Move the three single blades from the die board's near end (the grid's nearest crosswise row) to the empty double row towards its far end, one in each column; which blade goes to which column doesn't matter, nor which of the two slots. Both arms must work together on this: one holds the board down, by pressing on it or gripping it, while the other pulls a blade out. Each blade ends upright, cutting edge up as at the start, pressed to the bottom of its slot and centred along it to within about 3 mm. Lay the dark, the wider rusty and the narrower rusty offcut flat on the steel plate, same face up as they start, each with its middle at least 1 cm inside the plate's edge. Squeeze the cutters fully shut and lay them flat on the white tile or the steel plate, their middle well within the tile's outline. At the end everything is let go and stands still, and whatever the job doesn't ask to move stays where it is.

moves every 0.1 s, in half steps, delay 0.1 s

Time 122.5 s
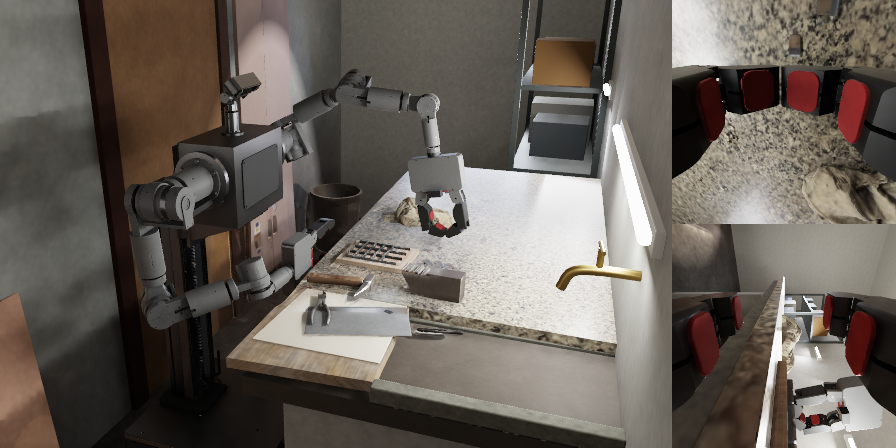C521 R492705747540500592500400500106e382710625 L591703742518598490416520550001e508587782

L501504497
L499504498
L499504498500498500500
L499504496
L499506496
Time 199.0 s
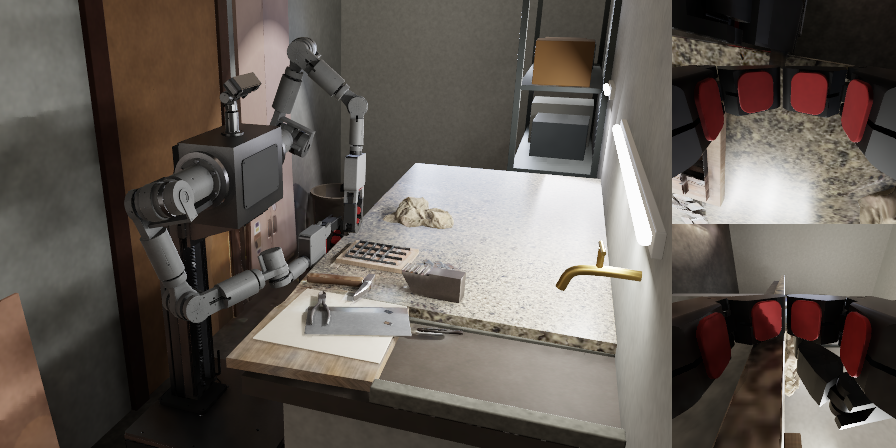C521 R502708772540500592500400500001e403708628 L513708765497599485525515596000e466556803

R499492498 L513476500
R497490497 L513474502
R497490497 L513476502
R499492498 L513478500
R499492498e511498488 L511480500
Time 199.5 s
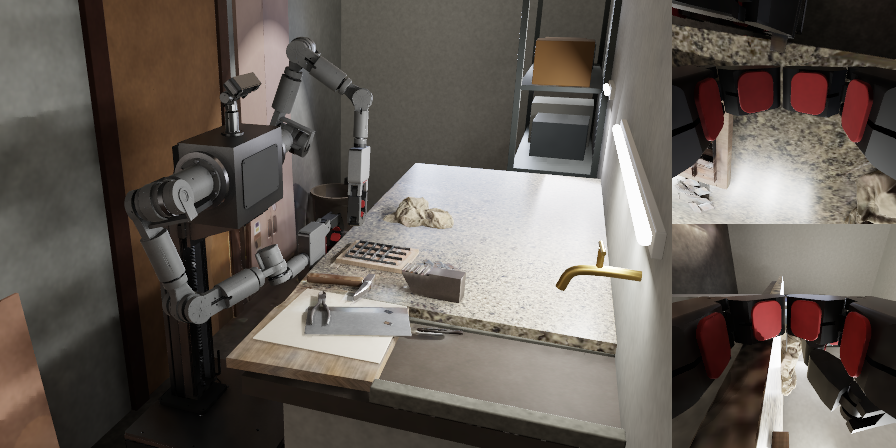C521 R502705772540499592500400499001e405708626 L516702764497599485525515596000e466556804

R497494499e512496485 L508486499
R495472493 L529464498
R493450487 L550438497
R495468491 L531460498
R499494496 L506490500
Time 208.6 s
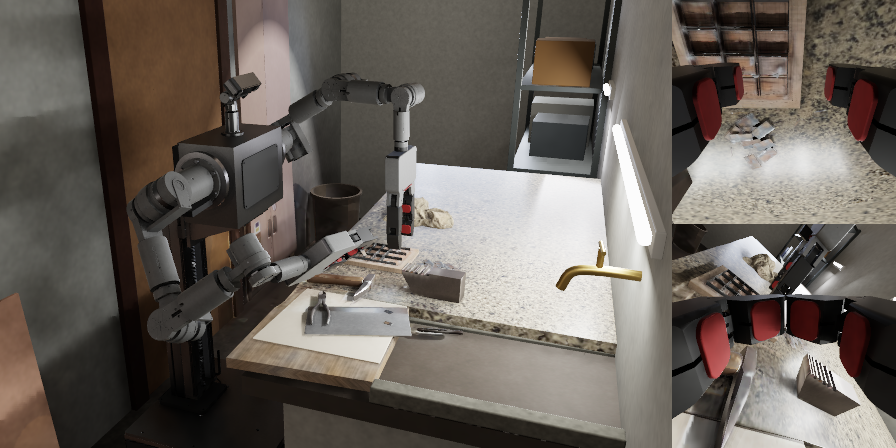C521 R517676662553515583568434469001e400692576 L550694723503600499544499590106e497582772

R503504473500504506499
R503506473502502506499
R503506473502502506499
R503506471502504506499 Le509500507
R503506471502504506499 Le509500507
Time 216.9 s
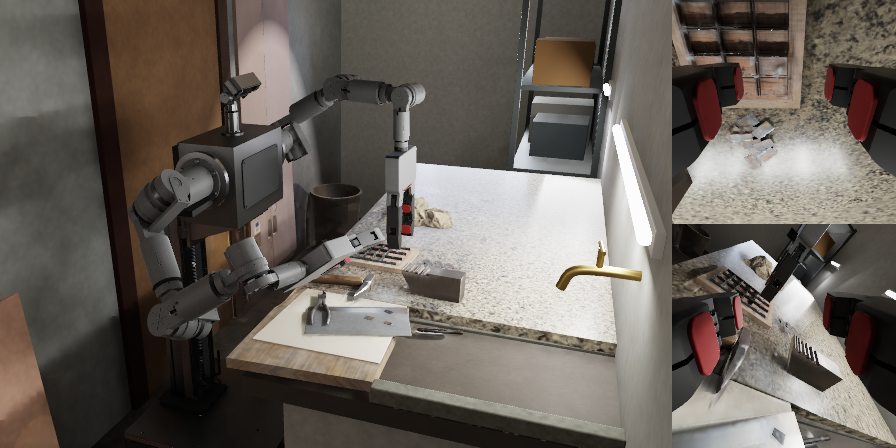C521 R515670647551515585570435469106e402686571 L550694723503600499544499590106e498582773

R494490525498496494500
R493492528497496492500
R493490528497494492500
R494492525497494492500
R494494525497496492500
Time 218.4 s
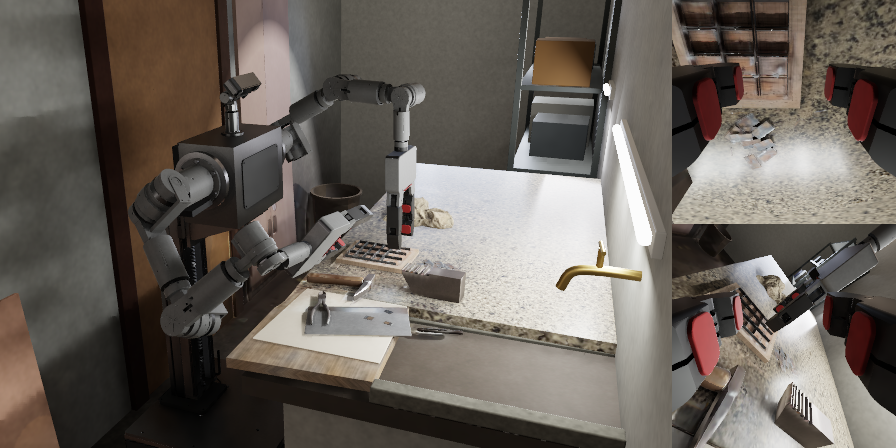C521 R510666668542515590560421485106e409688575 L550694723503600499544499590106e498582773

R493498528494494494500
R493500528494494494500
R495498527495496493500
R495498527495496493500
R495500521496496495500e509492497
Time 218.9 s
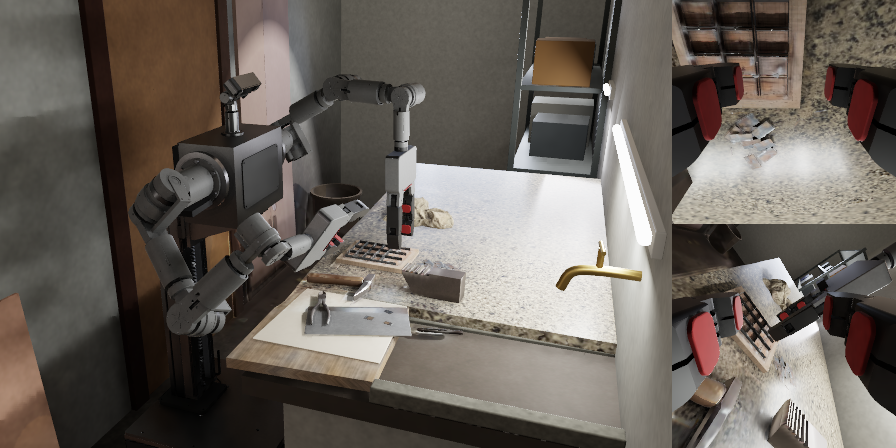C521 R508665676538517591555417492106e412688576 L550694723503600499544499590106e498582773

R495502523494496496500e511490496
R496502525492496494500
R494502525492494494500
R493502528494494494500
R495502527494496494500
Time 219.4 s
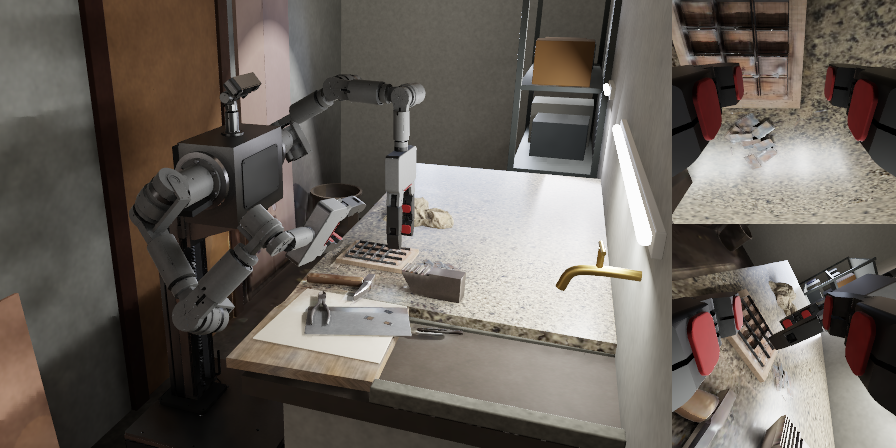C521 R506666682536521591551414499106e415686576 L550694723503600499544499590106e498582773

R495502527491496493500
R495502527492494494500
R495504527494494494500
R495502527494496494500
R494504525492496494500
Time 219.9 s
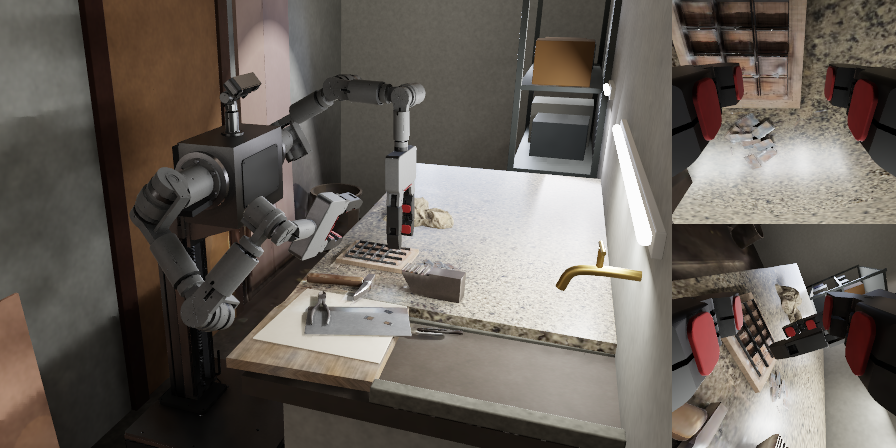C521 R505667689533525591546412508106e420684578 L550694723503600499544499590106e498582773

R493502528492496494500
R495502527491496493500
R495504527491494493500
R495504527492494494500
R495502527494496494500
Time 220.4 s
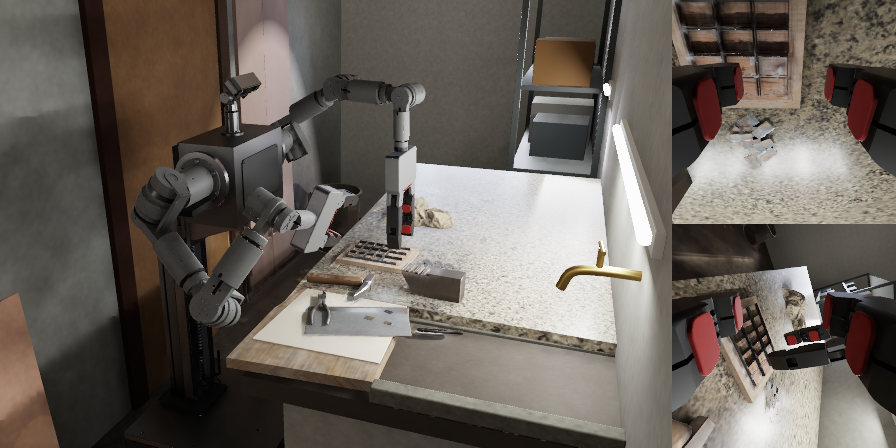C521 R503667696530530590540410517106e425682579 L550694723503600499544499590106e498582773

R493502528494496494500
R493504528492494494500
R495504527492494494500
R495502527491496493500
R495502527491496493500
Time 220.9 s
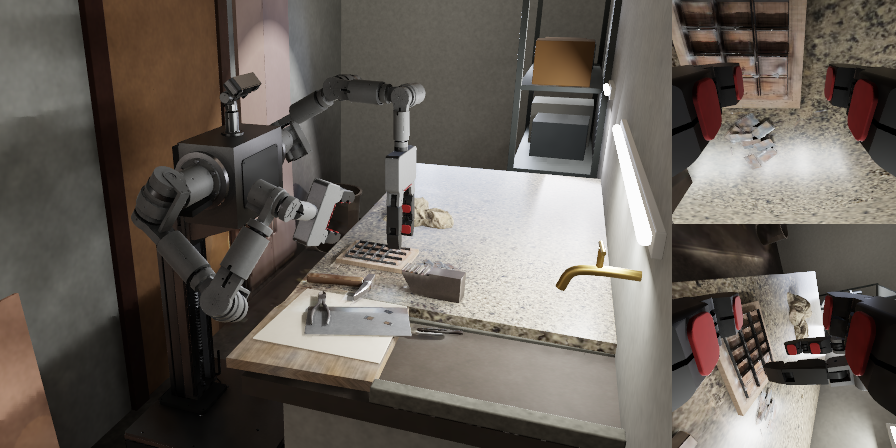C521 R501669704528536589534409526106e431679582 L550694723503600499544499590106e498582773

R494502530494494494500e526498525
R495502527494496494500e525500527
R495504527492496494500
R495504527492496494500
R494502530494494494500
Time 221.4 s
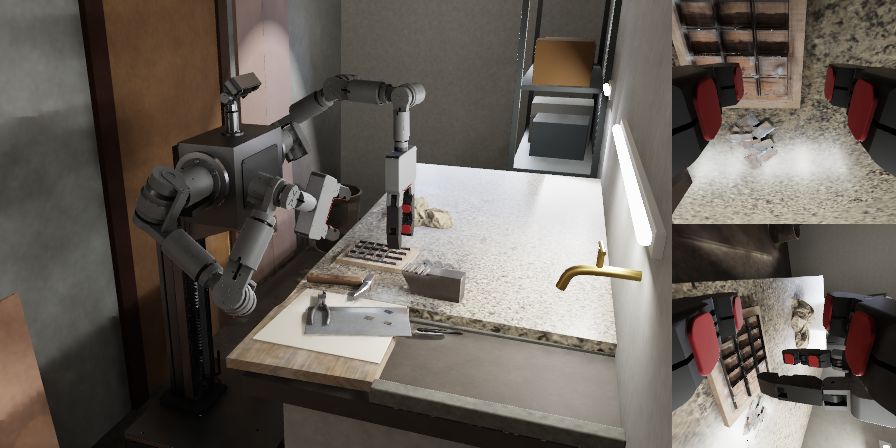C521 R500669711526540588528410533106e437677587 L550694723503600499544499590106e498582773

R495504527492494494500
R493504528491496493500e527496535
R495502527493496492500e525502540
R497504529494496494500
R501506527492498496500
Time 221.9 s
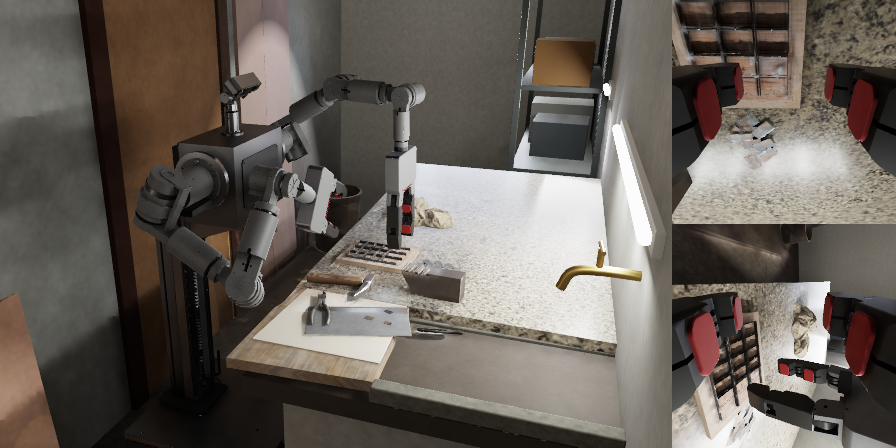C521 R498670718525544586521411540106e443675593 L550694723503600499544499590106e498582773

R503508527492500496500
R502508529492500494500e520500544
R502508529492500494500e520504550
R501508527492500494500
R501506527494500494500
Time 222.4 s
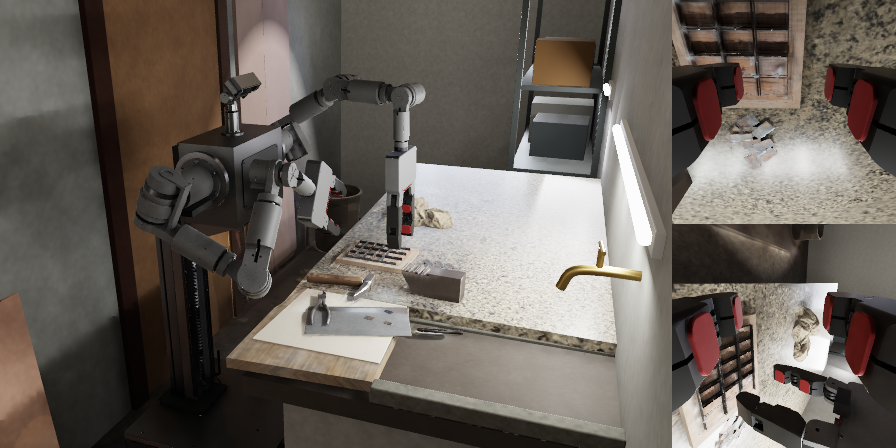C521 R499672726527550583517413547106e448673602 L550694723503600499544499590106e498582773

R501506521495498498500
R505506520495500498500
R510508522494504496500e510500535
R514510523494506496500e509502537
R511508526495504498500
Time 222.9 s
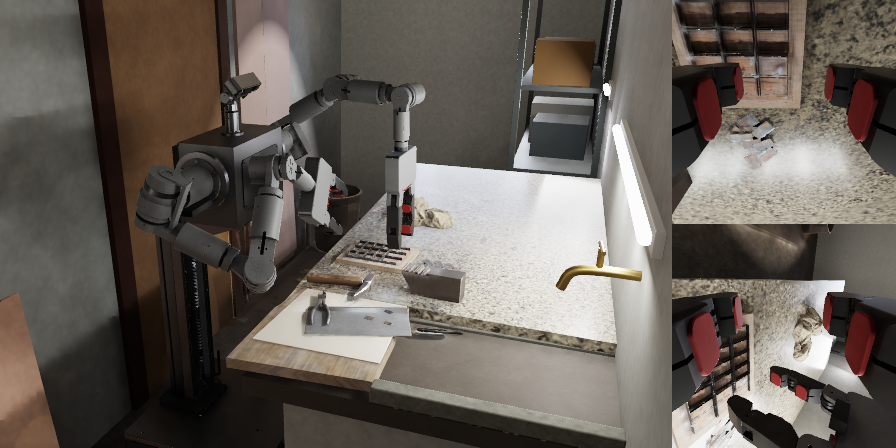C521 R500674731530553580514415551106e452671608 L550694723503600499544499590106e498582773

R511512524495504498500
R510510522495504498500
R509508520495504498500
R509508520495504498500
R508506516497504497500
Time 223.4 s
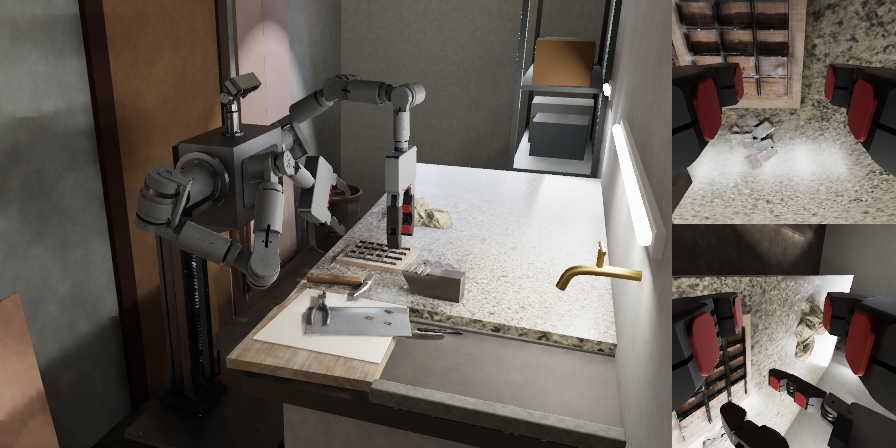C521 R503677737534556576514417555106e454669614 L550694723503600499544499590106e498582773

R509506514
R510508511
R508508510497500499500
R507508508
R505506509
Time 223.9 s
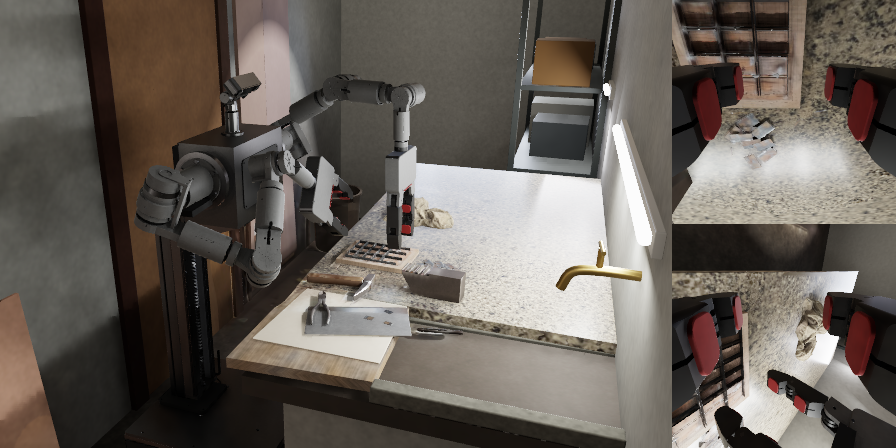C521 R505679740535557574514418556106e454669617 L550694723503600499544499590106e498582773

R506504506
R505504507500502500500
R505504507
R504504505
R504504505
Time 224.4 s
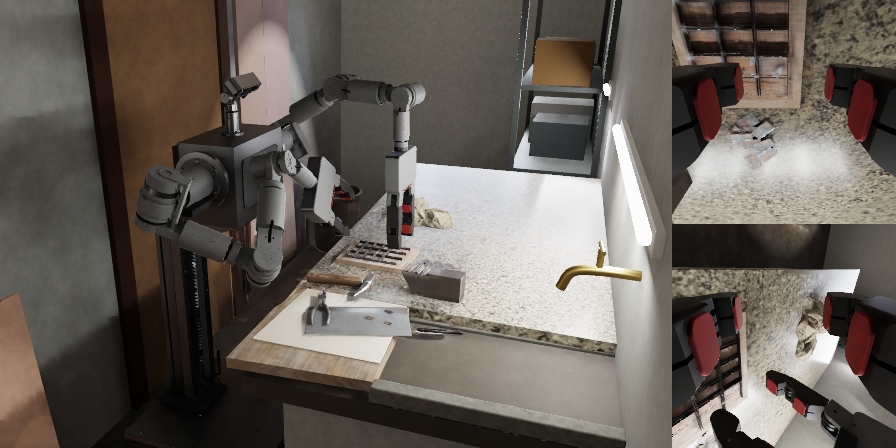C521 R506680742536557574514419556106e455668618 L550694723503600499544499590106e498582773

R504504505499500498500
R504502505
R503502503
R503502503
R503502503
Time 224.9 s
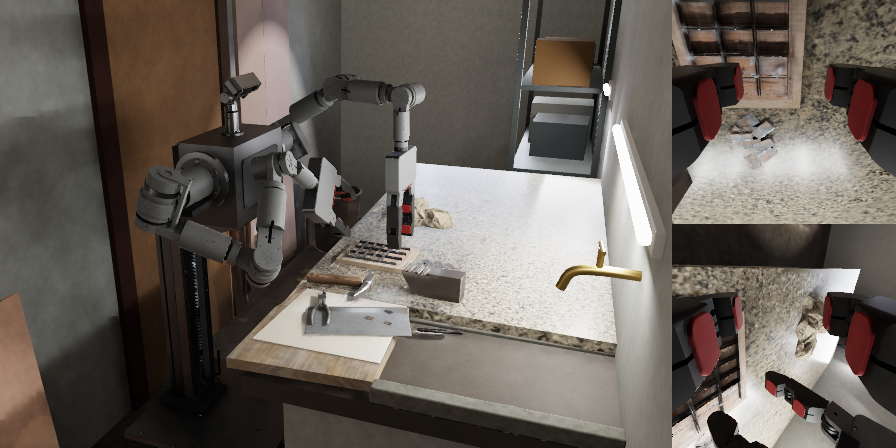C521 R507681743537557573513419557106e455669619 L550694723503600499544499590106e498582773

R503504503498502501500
R501504504
R501502504
R503502503
R503502503
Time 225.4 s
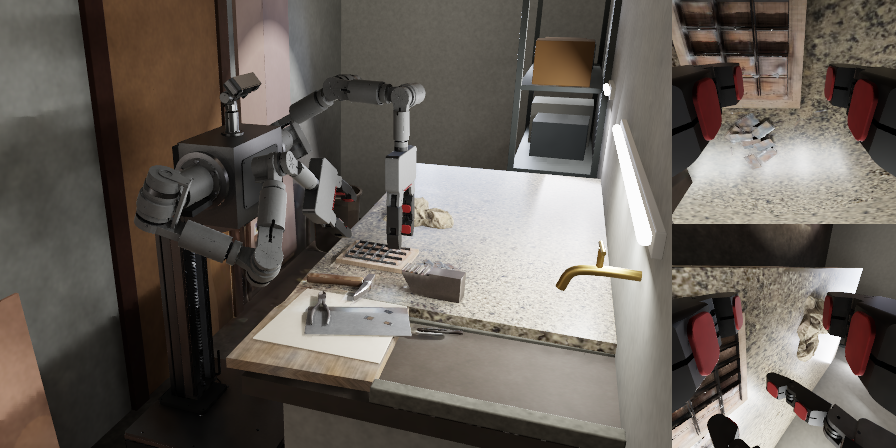C521 R508682744537558573514419557106e455669620 L550694723503600499544499590106e498582773

R503502503
R503502503
hold
hold
hold
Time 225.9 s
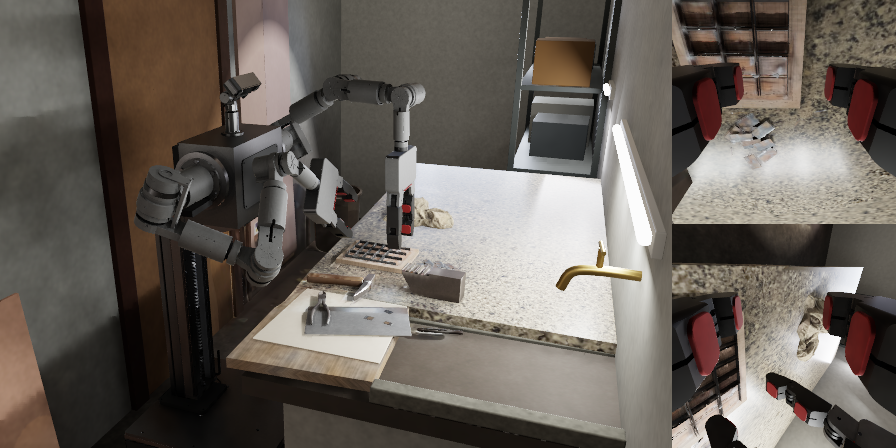C521 R509682744537558573514419557106e455668620 L551694723503600499544499590106e498582773

hold
L500502500
L500504500
L502506499
L502506499
L500506500
L500506500
L500506500
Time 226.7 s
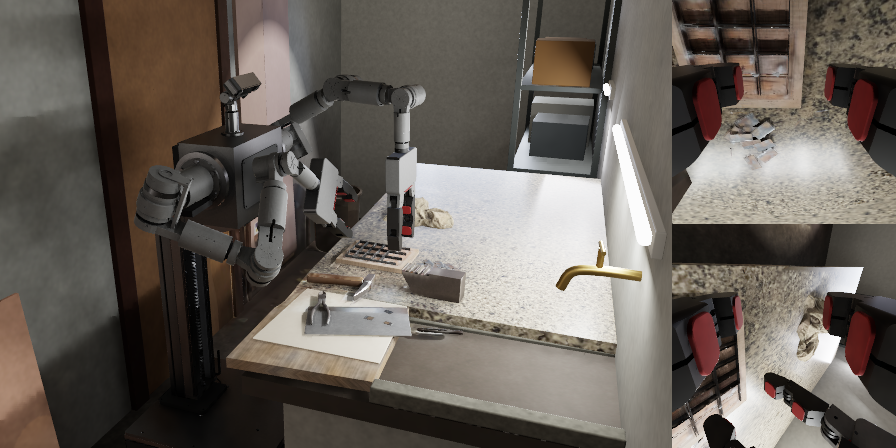C521 R509682745537558573514419557106e455668620 L551695723503600499544500590106e498583773

hold
L500504500
L500506500
L501506502
L500506500
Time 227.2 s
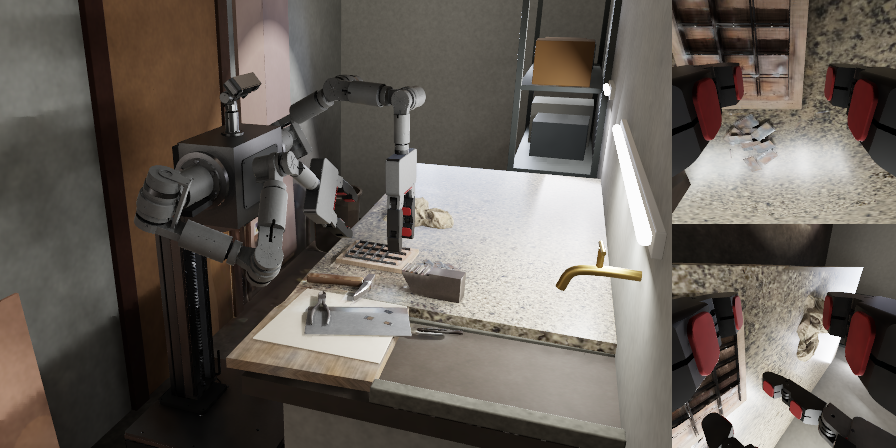C521 R509682745537558573514419557106e455668620 L551696723503600499544500590106e499583773

L502506499
L502506499
L500506500
hold
L499504503
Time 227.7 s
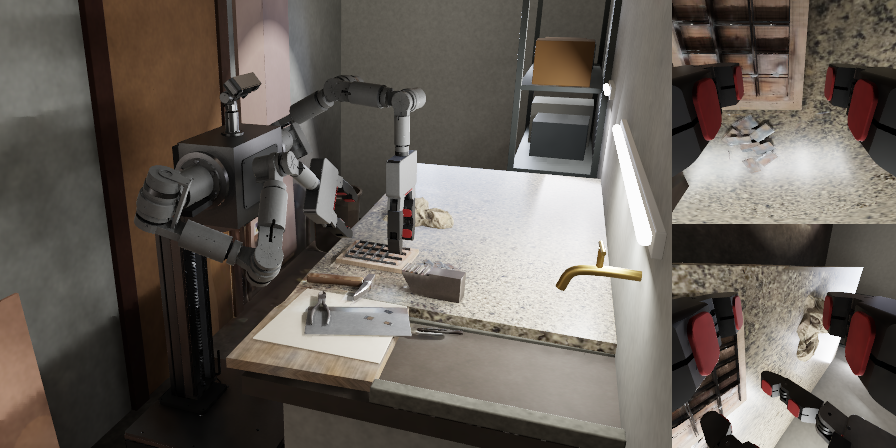C521 R509682745537558573514419557106e455668620 L551697723503600499544500590106e499583773

L499504503
L498504501
L498504501
L498506501
L498504501
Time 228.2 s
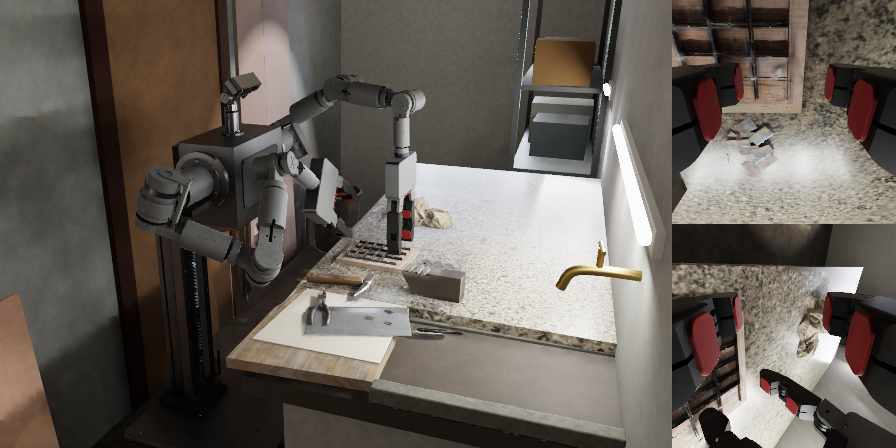C521 R509682745537558573514419557106e455668620 L551699723503600499544500590106e498583773

L496502501
L496500501
L496500501
L494502502
L495500504
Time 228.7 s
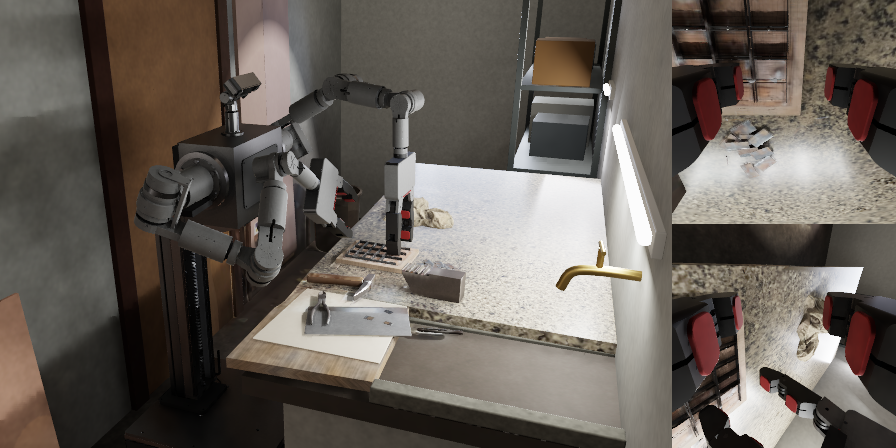C521 R509682745537558573514419557106e455668620 L550699724503600499544499590106e498582774

L496500501
L494500502
L494500502
L498502501
L498504501
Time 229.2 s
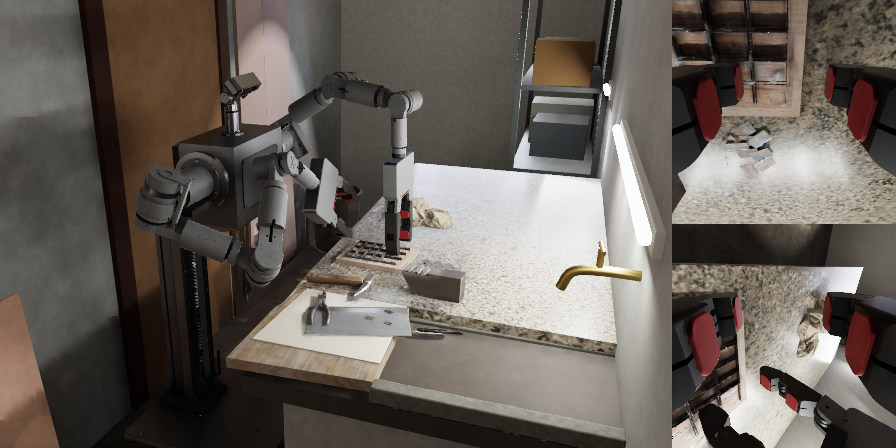C521 R509682745537558573514419557106e455668620 L549699724504600499543499590106e497580774

L498504501
L500506500e508502506
L500506500e508502506
L498506501
L498506501
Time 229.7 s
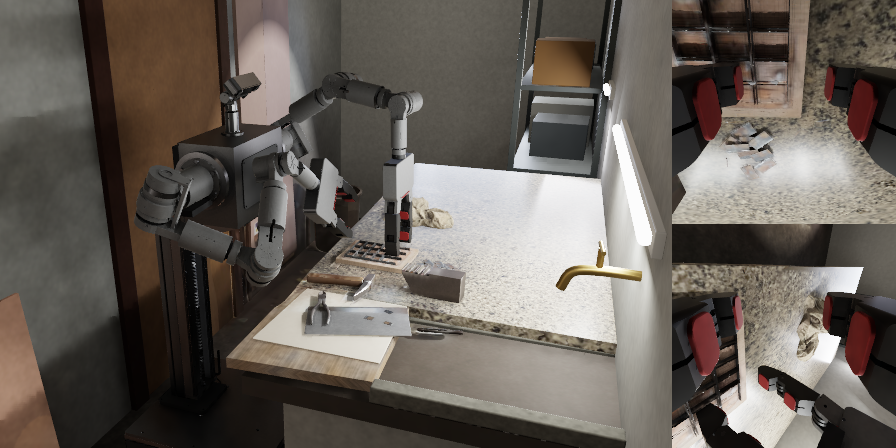C521 R509682745537558573514419557106e455668620 L549700724504600499543500590106e498580775

L498506501
L500500500
hold
hold
hold
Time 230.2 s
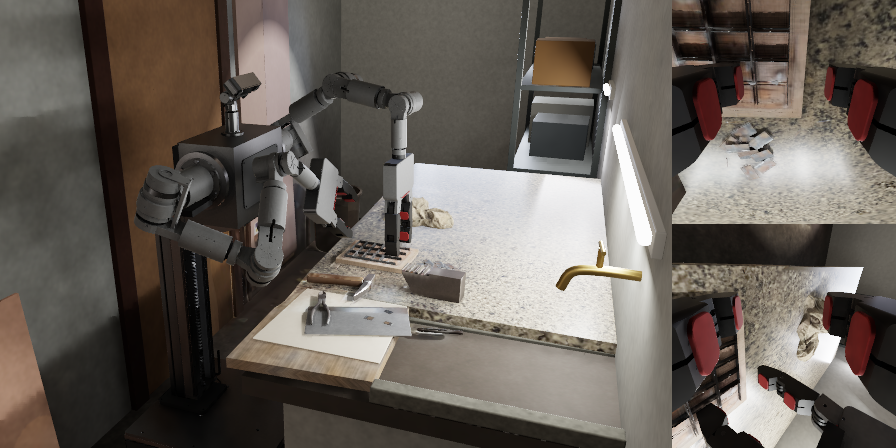C521 R509682745537558573514419557106e455668620 L549700724504600498543500590106e498580775

L500504500
L500506500
L500506500
L500506500
L499506503
L501504502
hold
L499504503
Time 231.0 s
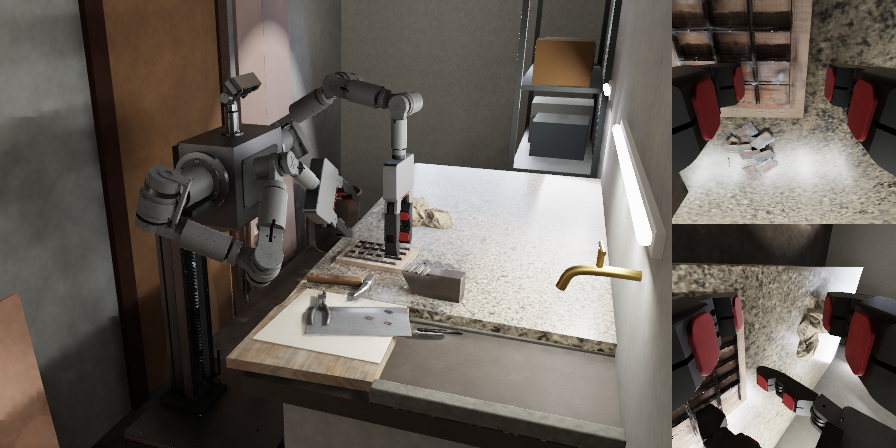C521 R509682745537558573514419557106e455669620 L549700723504600498544501590106e498580776

hold
hold
hold
hold
L501502502
L501500502
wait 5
R500504500
R501506497
R501506497
R501504497
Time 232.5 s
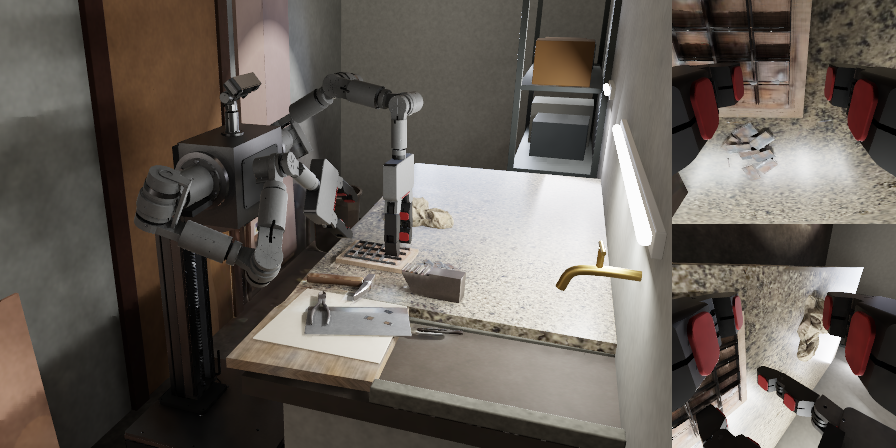C521 R509683744537558573514419557106e455669620 L549700723503600498544501590106e498580775

R502504499
R502504499
hold
R501504497
R501506497
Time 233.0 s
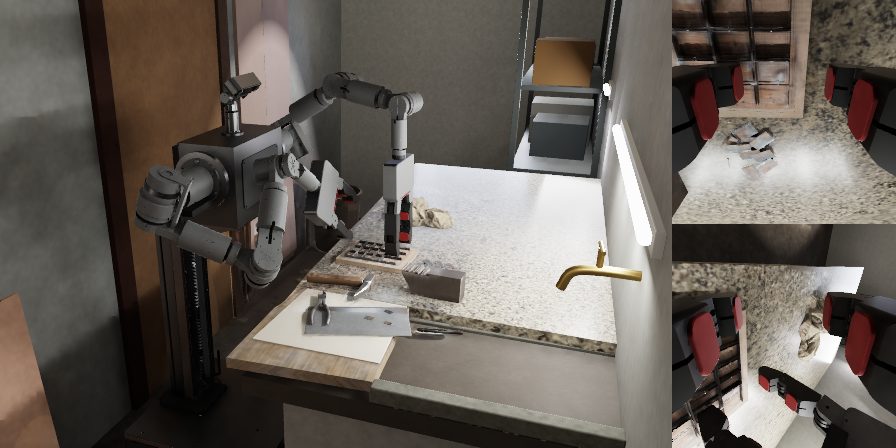C521 R509684744537558573514419557106e454670620 L549700723503600498544501590106e498580775

R501506497
R502504499
R502504499
R501504497
R501504497
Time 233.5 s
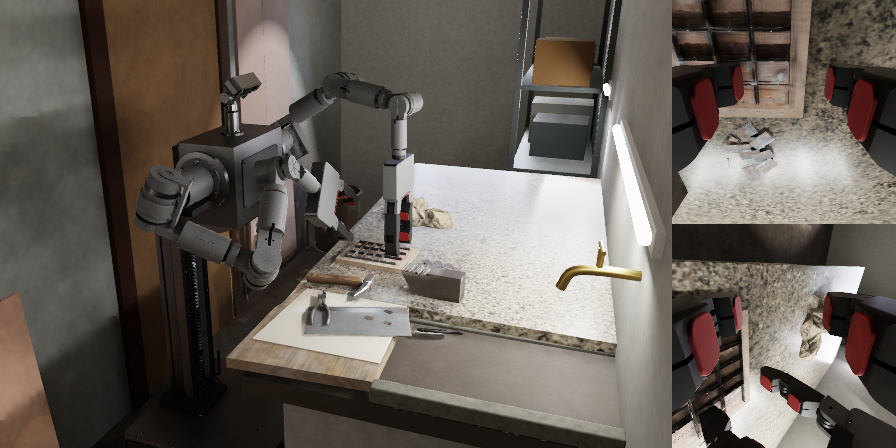C521 R510685744537558573514419557106e454671619 L549700723503600498544501590106e498580775

R502506499
R502506499
Re501496491
R502504499e501496491
R500504500
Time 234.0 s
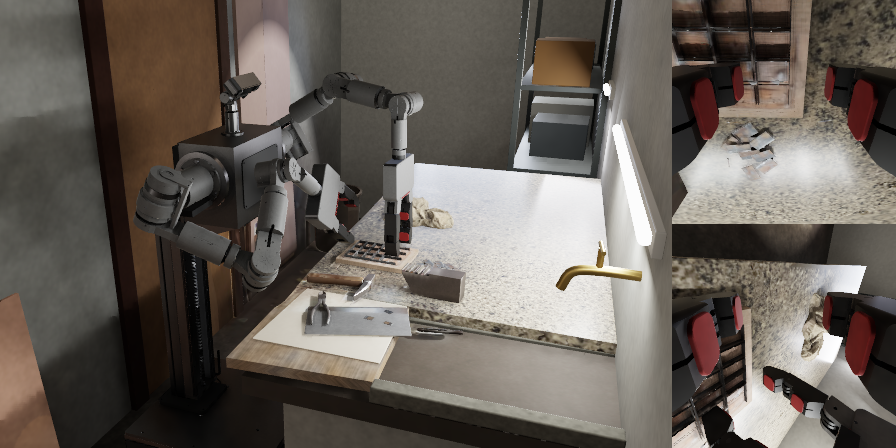C521 R510686743538558572514419557106e453671618 L549700723503600498544501590106e498580775

R500504500
R500504500
R500504500
R499504498
R500504500
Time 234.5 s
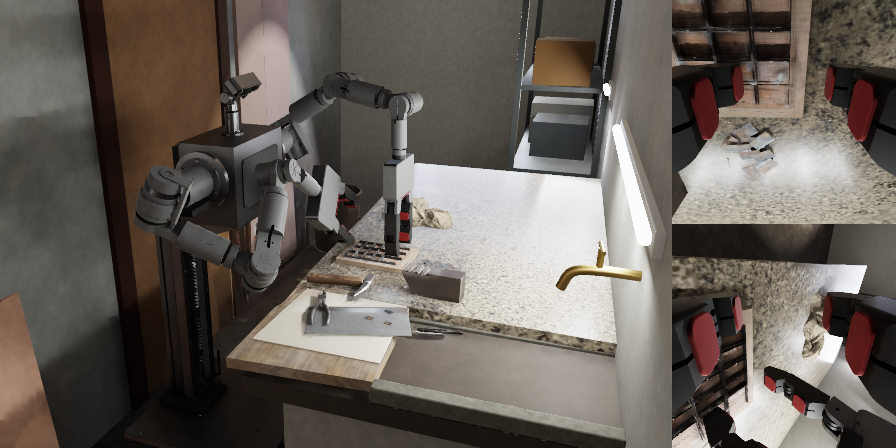C521 R510687743538558572514419557106e453671618 L549700723503600498544501590106e498580775

R500504500
R500504500
R500504500
R500504500
R500500500
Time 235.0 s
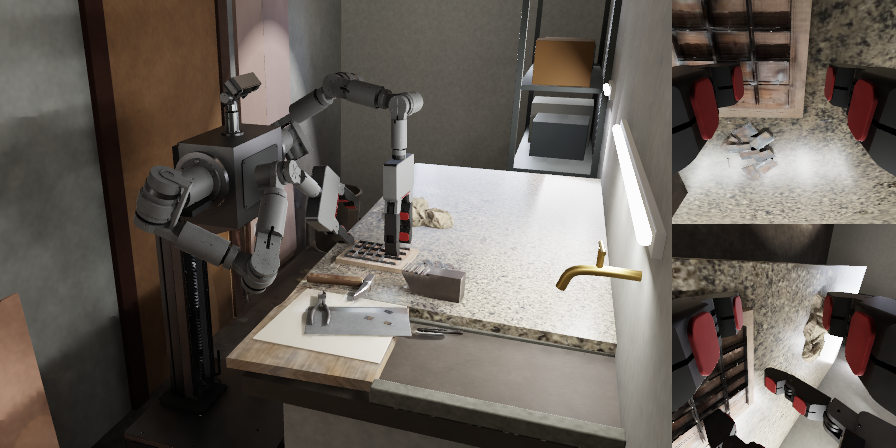C521 R510688744537558573514419557106e453672618 L549700723503600498544501590106e498580775

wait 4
R500498500
R502498499
R504500499
R506500498
R506498498
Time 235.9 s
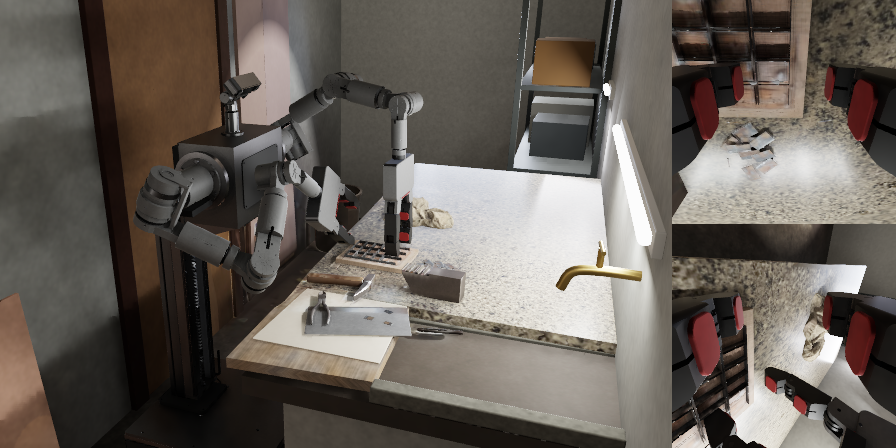C521 R510688743538558573514419557106e453672618 L549700723503600498544501590106e498580775

R506498498
R504500499
R504500499
R504498499
R503500497
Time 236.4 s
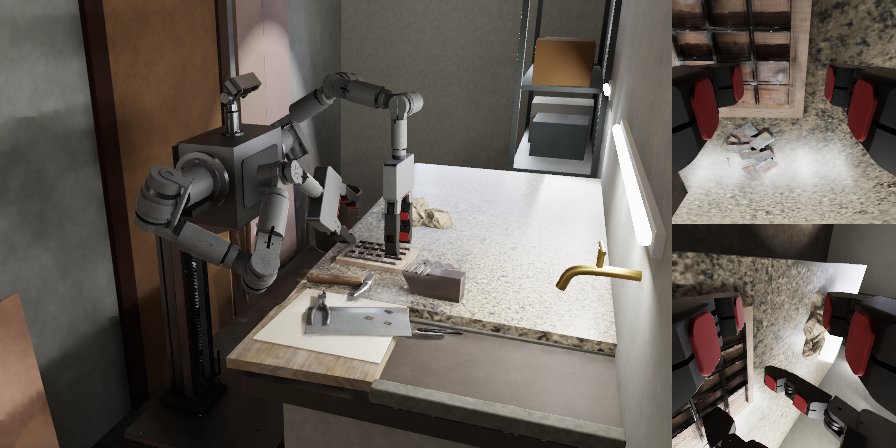C521 R512688743538558573514419557106e453672617 L549700723503600498544501590106e498580775

R505500496
R506500498
R506500498
R504500499
R504498499
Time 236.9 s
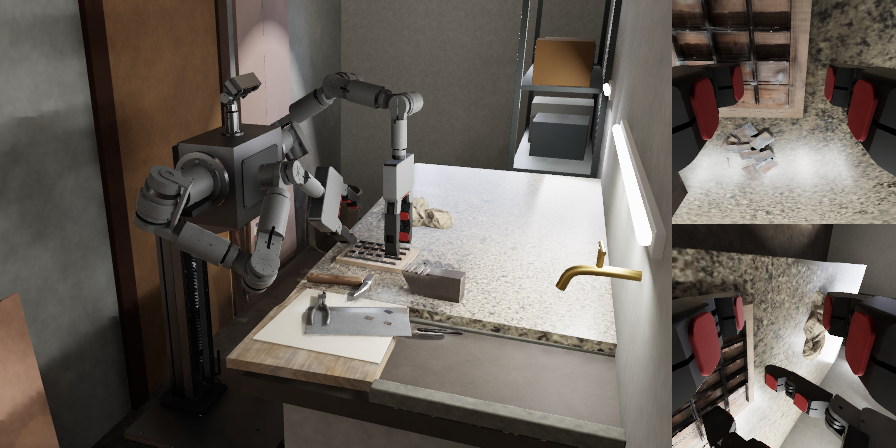C521 R512688743537558573515419557106e453671617 L549700723503600498544501590106e498580775

R506498498
R500500500
R500500500
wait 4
R506500498
R509500497
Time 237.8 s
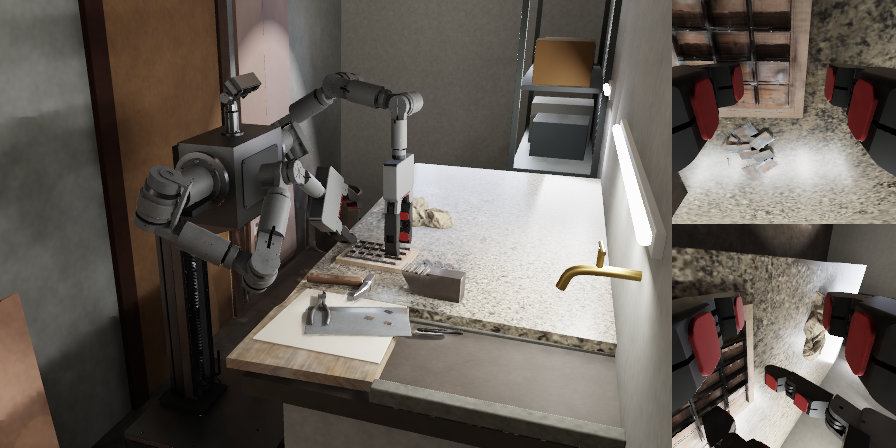C521 R512688743537558573515419556106e453671617 L549700723504600498544501590106e498580775

R509498497
R509498495
R507496495
R506496498 L497502503
R506494498 L493510509
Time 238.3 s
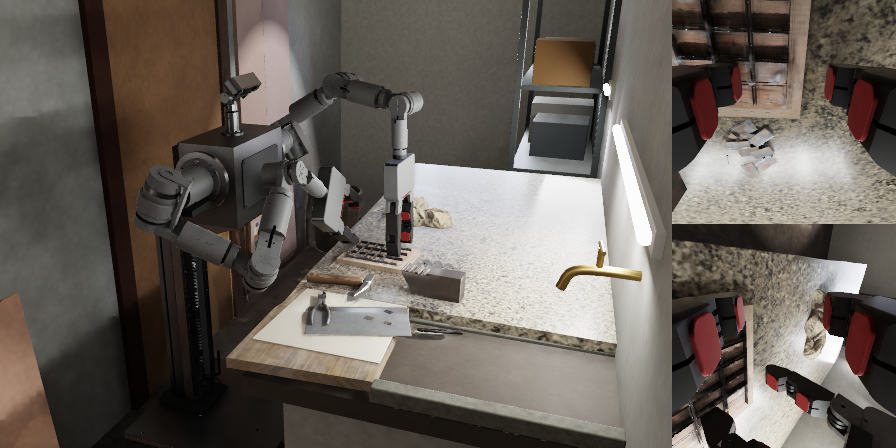C521 R514688742537558573515419557106e453671617 L550700723504600497543501590106e498580775

R502492499 L494504502
R502492499 L497502503
R502492499 L497502503
R502490499 L497504503
R502490499 L497504503
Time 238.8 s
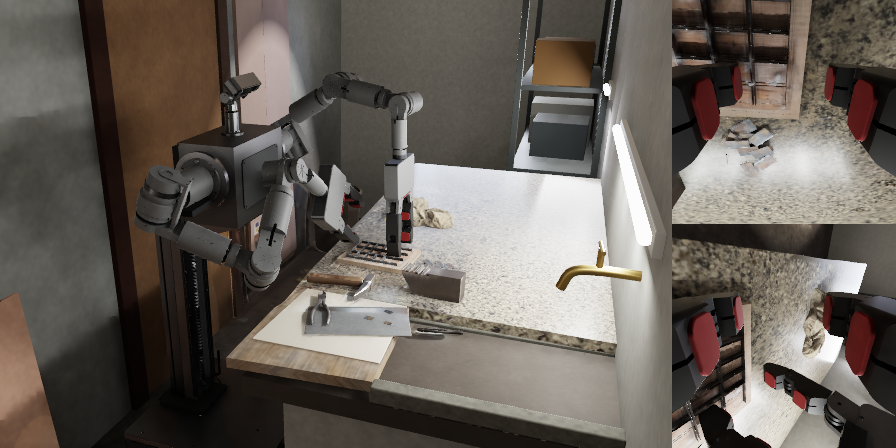C521 R514686742537558573515419557106e454669617 L550700723505600497542501591106e498580775

R491492503 L496502501
R479494507 L496502501
R476494511 L497504503
R484496508 L497502503
R491500493 L497502503
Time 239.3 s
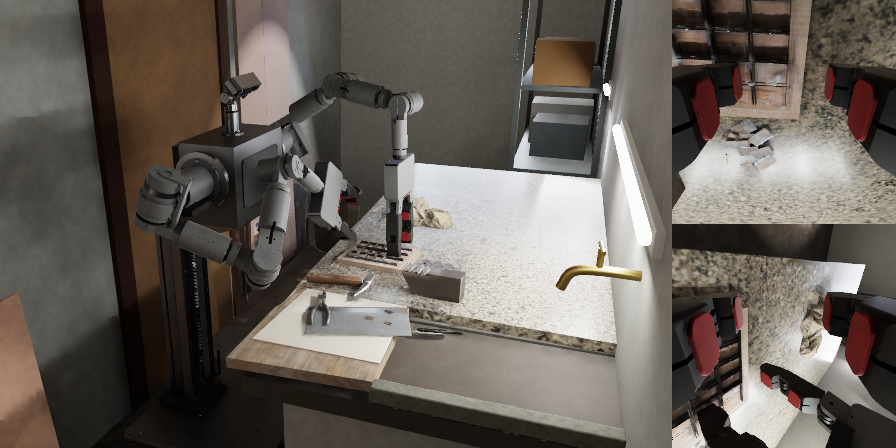C521 R512684743537558573514419557106e454669617 L550700723505600497542501591106e498580775

R492502484 L495504504
R491504482 L497502503
R492504484 L497502503
R493504486 L494504502
R495502485 L497502503
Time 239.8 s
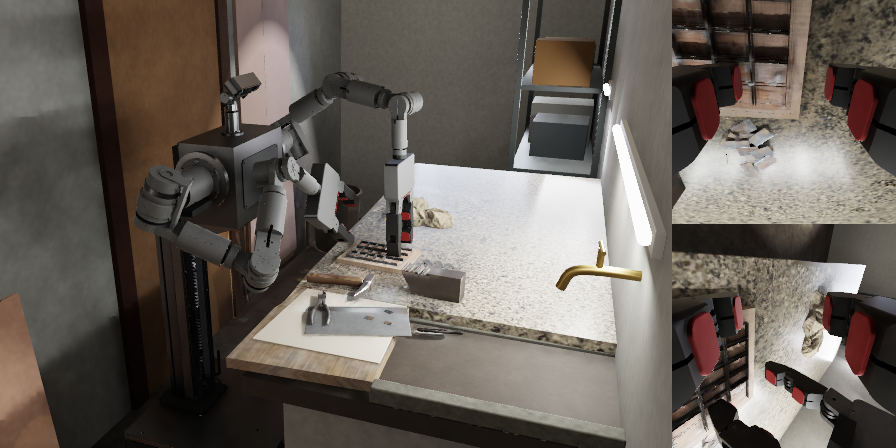C521 R510685739538558572514419557106e453670615 L550700723505600497542501591106e498580775

R493502487 L497502503
R494502489 L497502503
R495502491 L497504503
R497502491 L497504503
R497500492 L495502504
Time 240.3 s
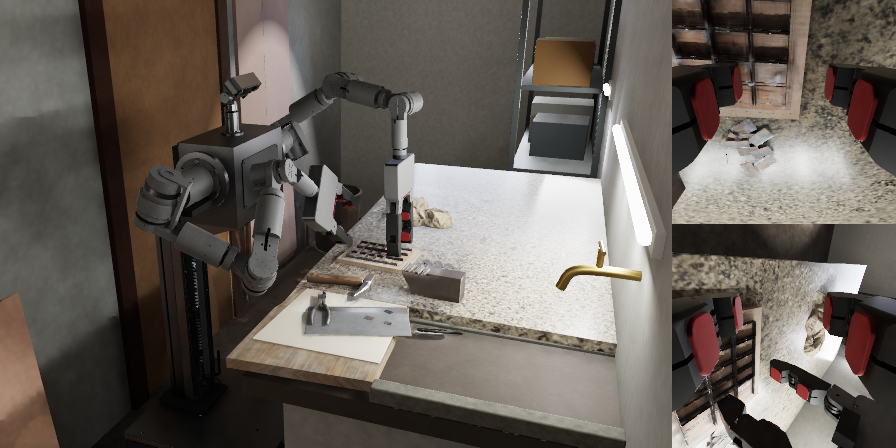C521 R508686736538558572514419557106e452672613 L550700723505600497542501591106e498580775

R497500492e496510506 L497502503
R496502495e494512508 L497504503
R497504497 L497502503
R499502496 L497502503
R499502496 L497504503
